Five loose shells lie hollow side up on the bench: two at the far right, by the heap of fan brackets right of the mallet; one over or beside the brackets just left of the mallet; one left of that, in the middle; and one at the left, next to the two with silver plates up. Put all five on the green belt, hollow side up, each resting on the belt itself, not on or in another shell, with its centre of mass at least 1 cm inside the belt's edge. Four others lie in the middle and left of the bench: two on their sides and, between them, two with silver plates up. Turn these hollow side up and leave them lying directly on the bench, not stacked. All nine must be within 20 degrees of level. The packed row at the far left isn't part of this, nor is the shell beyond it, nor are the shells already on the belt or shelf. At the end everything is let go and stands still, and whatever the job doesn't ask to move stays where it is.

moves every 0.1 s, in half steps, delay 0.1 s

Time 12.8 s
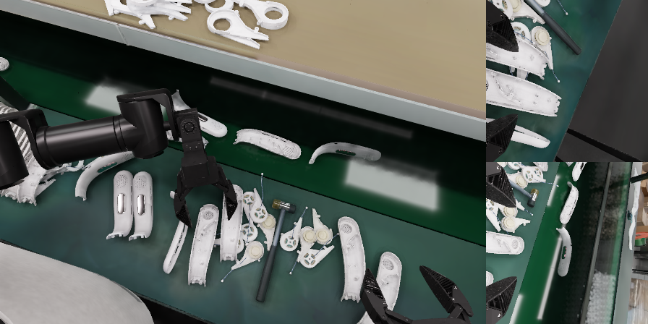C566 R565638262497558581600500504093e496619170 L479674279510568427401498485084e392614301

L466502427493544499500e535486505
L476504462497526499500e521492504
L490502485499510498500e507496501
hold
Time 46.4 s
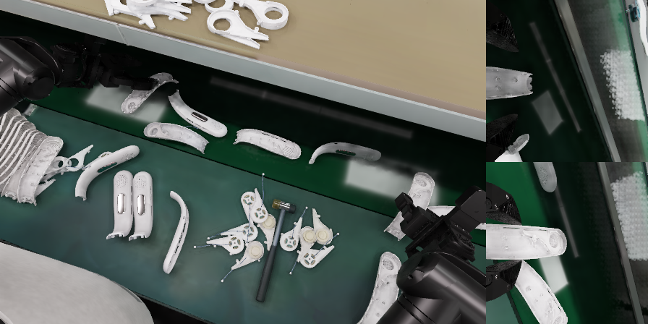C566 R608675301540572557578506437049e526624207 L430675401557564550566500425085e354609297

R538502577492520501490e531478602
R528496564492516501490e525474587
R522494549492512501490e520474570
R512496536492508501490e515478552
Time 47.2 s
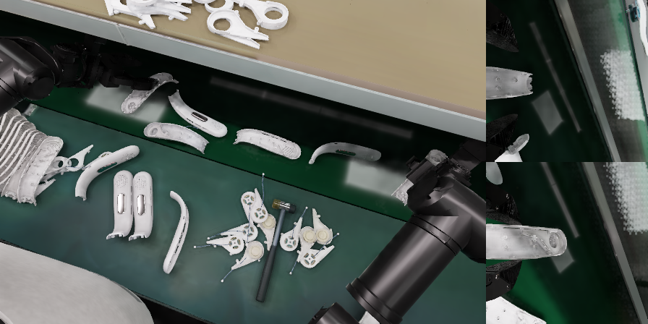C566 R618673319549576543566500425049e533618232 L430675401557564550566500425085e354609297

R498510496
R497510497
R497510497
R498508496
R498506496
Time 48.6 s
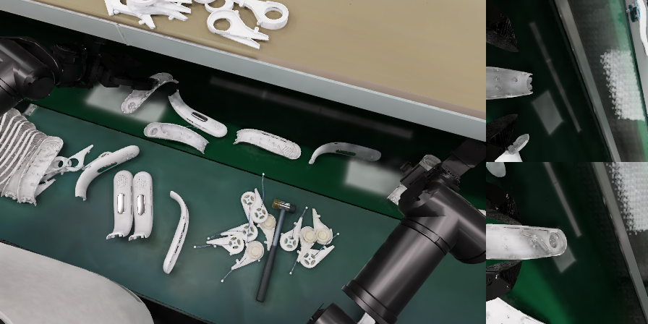C566 R618681319549576542565500424049e533618232 L430675401557564550566500425085e354609297

R497516499
R498514501
R497512499501498502516
R496506502501498502516
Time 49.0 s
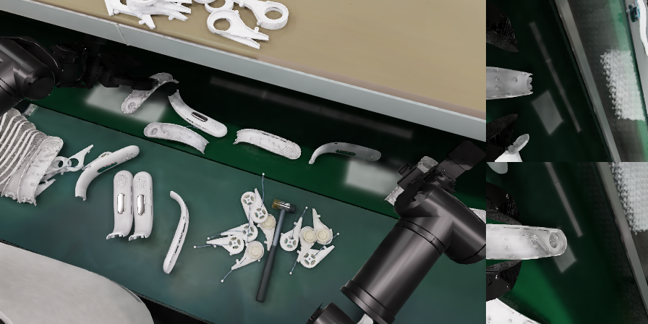C566 R618684319549576542566500425050e533619232 L430675401557564550566500425085e354609297

R499502498500500500514
R499500498500500500506
hold
hold
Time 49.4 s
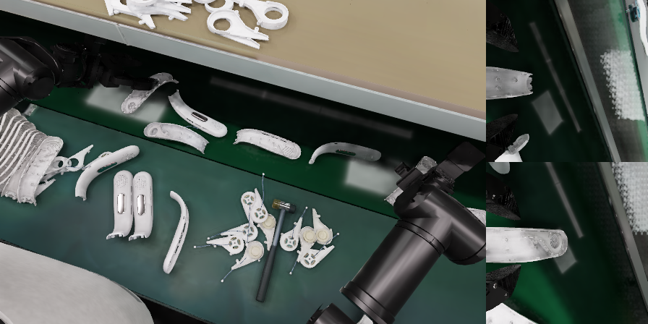C566 R618684318548576542566500425064e533619232 L430674401557564550566500425085e354609297

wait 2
R501486502
R501472502
R505464502
R507462501
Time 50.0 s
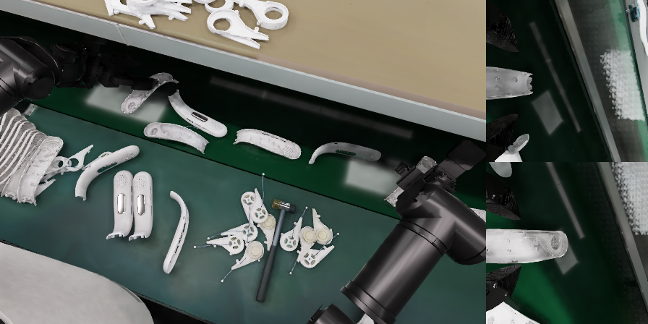C566 R617682318548577542566500425064e533619231 L430674401557564550566500425085e354609297

R505462502501502497521
R506460504501502497521
R502474506502500499517
R502486506502500499507
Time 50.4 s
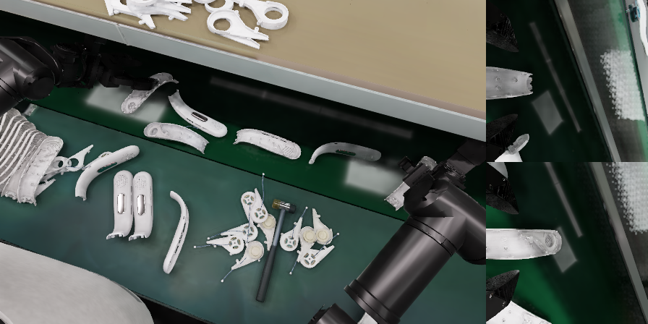C566 R617676318549577542566500425081e533618232 L430674401557564550566500425085e354609297

R503494501
R503494501
R503496501
R503496501
R501496502
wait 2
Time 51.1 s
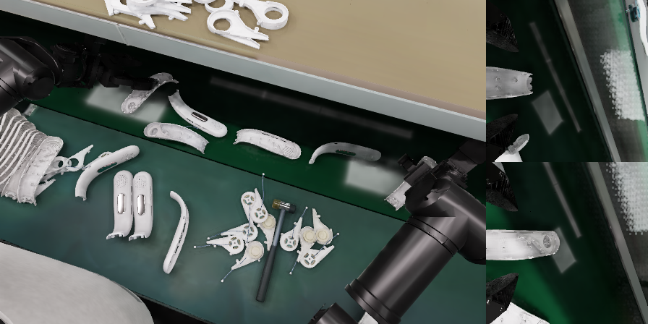C566 R617675318549576542566500425085e533618232 L430674401557564550566500425085e354609297

hold
hold
R498504494501498502500e500502496
R487514479501496502500e494510479
R473528450500492504500e481522454
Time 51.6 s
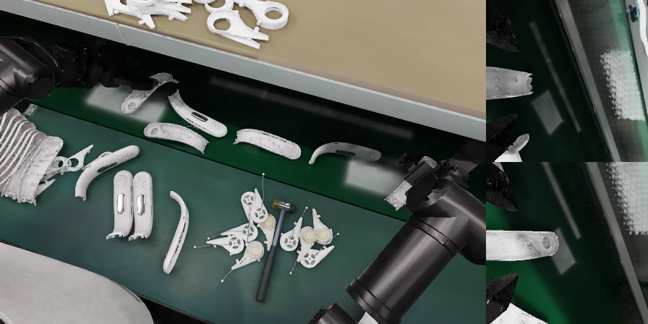C566 R617675318548576543566501425085e533619230 L430674401557564550566500425085e354609297

R458542422499490507500e470532430
R450542397499488507500e461534408
R441538375496486506500e452530388
R436530353493486505500e447522375
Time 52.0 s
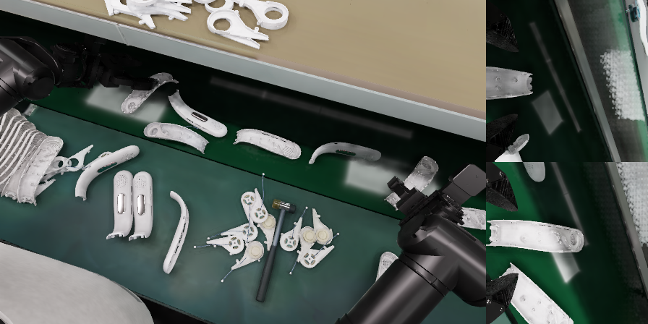C566 R608681303541578547572504431085e527624216 L430674401557564550566500425085e354609297

R432516342493486505500e443508365
R429502337491484504500e442494364
R431488340488484503500e445480369
R429476352486484503500e449468380
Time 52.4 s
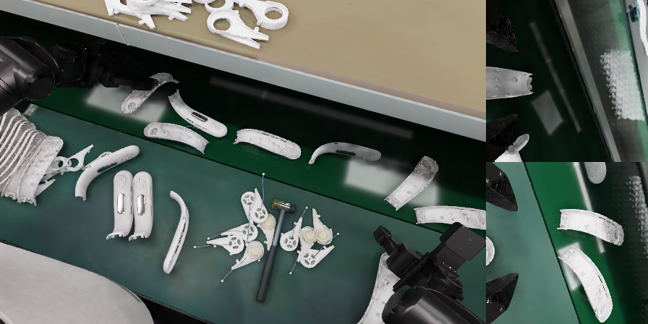C566 R594682274533581548580504440085e516625191 L430674401557564550566500425085e354609297

R434468369486486503500e455462395
R444468393487488501500e460460413
R457474420489490500500e469466435
R471486449494494500500e482476460
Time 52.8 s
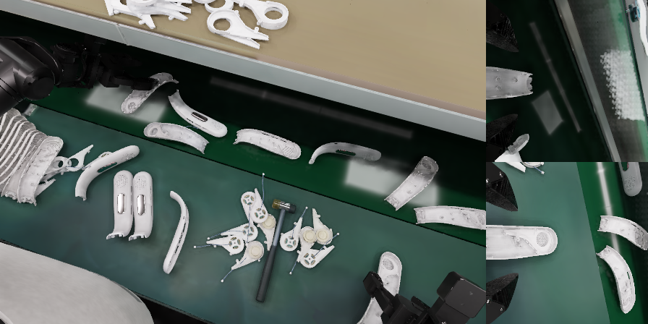C566 R582676251527586544585501447085e508619173 L430674401557564550566500425085e354609297

R487494477e491490482
R495500493
hold
hold
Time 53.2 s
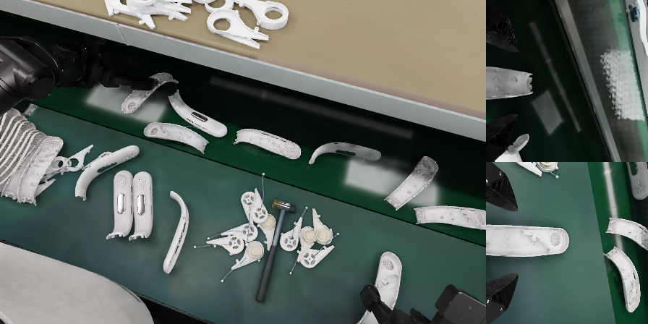C566 R580675246526586543586500449085e506616168 L430674401557564550566500425085e354609297

hold
R502504506511502500482
R508504514521502498482
R507514508523506499486
R509516505523506499494
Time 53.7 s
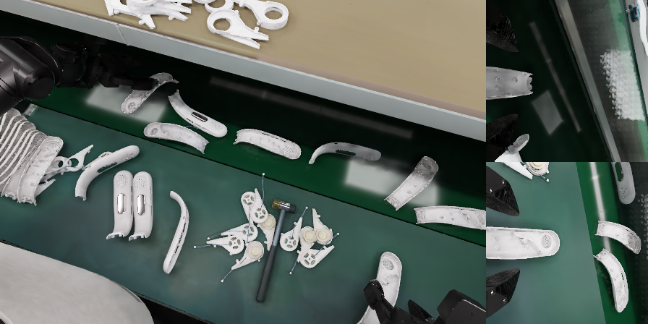C566 R581674250528581552586503449071e502617168 L430674401557564550566500425085e354609297

R502526499513504501500e480492487
R498536490e501486480
R498538490
R495540493
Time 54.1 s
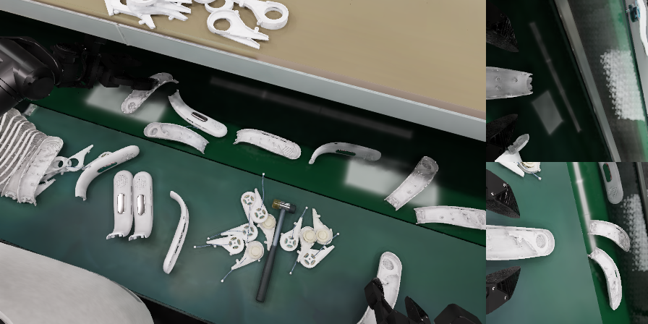C566 R582677251530575559585507448068e497616166 L430674401557564550566500425085e354609297

R496530495
R496524495e511486485
R498516494498502501469e513486484
R498512490496500502469
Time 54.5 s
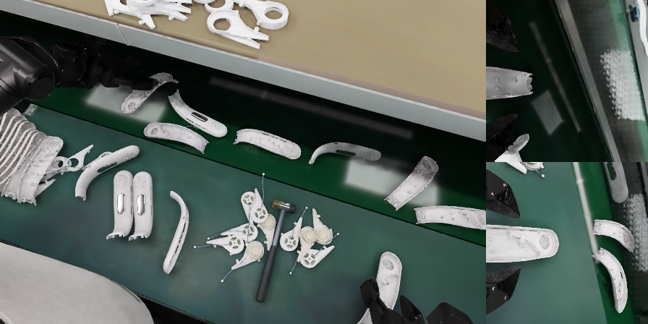C566 R582681251530576558585507447062e498615165 L430674401557564550566500425085e354609297

R498508494498500501475
R498508496498500501487
R498508496499500503487
R500508496499502503487
R500496496
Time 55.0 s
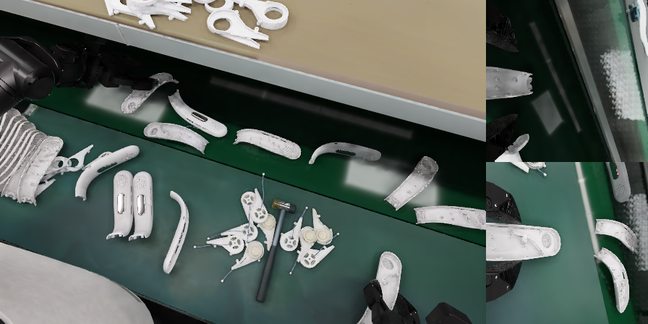C566 R582681251530576558585507448050e499614164 L430674401557564550566500425085e354609297

R498482496
R499484498
R503474503e513484484
R501470502e516480481
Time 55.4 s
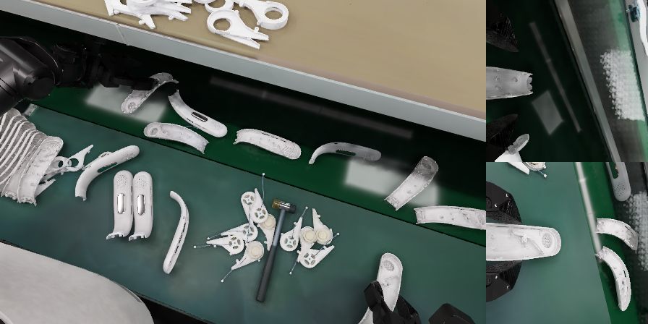C566 R581680250529577557584508446050e499614164 L430674401557564550566500425085e354609297

R504476500
R503476501
R501470502
R504474505e512486487
